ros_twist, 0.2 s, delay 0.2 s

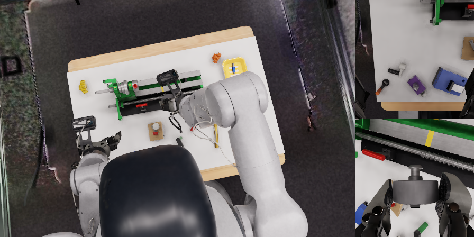R 409 -66 120, 39 38 -84, 25 -92 -30, 54. L 312 179 220, 56 0 -83, 1 -100 1, 121. Camera 155 -49 1361, 14 -3 -99, -20 -98 0

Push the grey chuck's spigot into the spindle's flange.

right_twist: {linear: {x: 0.040, y: 0.027, z: 0.016}, angular: {x: -0.08, y: -0.32, z: 0.62}}
right_gripper: {position: 0.013}
left_twist: {linear: {x: 0.000, y: 0.000, z: 0.000}, angular: {x: 0.00, y: 0.00, z: 0.00}}
left_gripper: {position: 0.121}
